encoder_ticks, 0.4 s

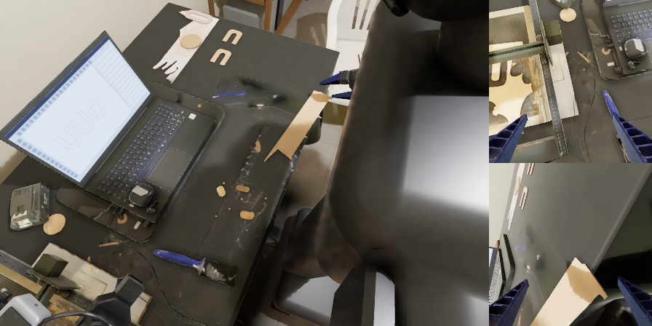R joints 60 -41 0 -94 -11 -35 4, 77 -459 36, 84 -9 -53, -53 -38 -76, 103. L joints -4 37 27 -138 54 101 86, 350 316 216, 57 -17 -80, -26 -97 2, 103. Camera 132 204 698, 15 -42 -90, -94 -35 0
2735,1578,2045,980,1918,1650,2090,103,2003,2473,2355,474,2658,3199,3031,103

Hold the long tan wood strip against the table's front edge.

2591,1639,2159,1249,1829,1422,2147,103,2003,2473,2355,474,2658,3199,3031,103
